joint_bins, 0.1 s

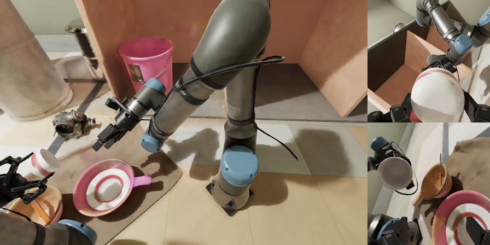R joints -54 -101 -137 14 142 22, 343 35 201, -8 90 -43, 54 -32 -77, 87. L joints -44 -100 -125 -151 41 248, 345 189 253, 7 -98 18, -54 -19 -82, 75. Camera -128 -12 692, 57 -39 -72, -59 -81 -3

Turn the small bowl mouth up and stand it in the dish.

134 125 138 130 129 114 254 128 128 128 128 128 128 104
